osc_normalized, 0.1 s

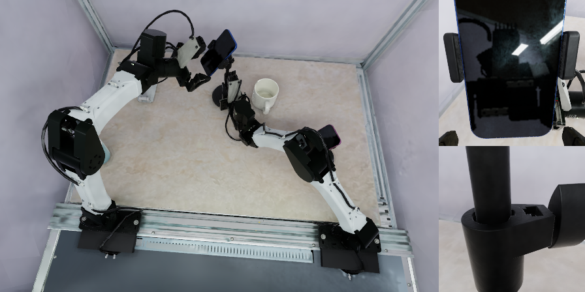R 534 45 82, 93 37 -3, 37 -93 0, 16. L 492 131 232, 46 -75 -47, -87 -48 -9, 91. Camera -39 38 883, 36 2 -93, 7 -100 1

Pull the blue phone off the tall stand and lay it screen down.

[0.000, 0.000, 0.000, 0.000, 0.000, 0.000, 1.00, 0.000, 0.000, 0.000, 0.000, 0.000, 0.000, -1.00]
